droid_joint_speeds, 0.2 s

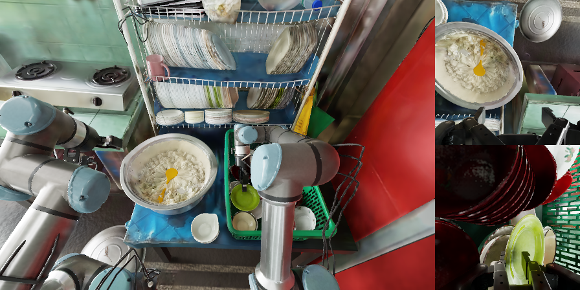R joints 94 -56 90 -78 -90 -89, 429 -142 65, -72 -5 -69, -69 -4 72, 27. L joints 73 -127 113 -104 -81 -17, 371 379 441, 49 2 -87, -3 100 0, 87. Camera -79 29 964, 66 -4 -75, -2 -100 3

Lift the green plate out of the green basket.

[0.00, 0.12, -0.27, 0.44, -0.01, 0.01, 1.00, 0.00, 0.00, 0.00, 0.00, 0.00, 0.00, 0.00]
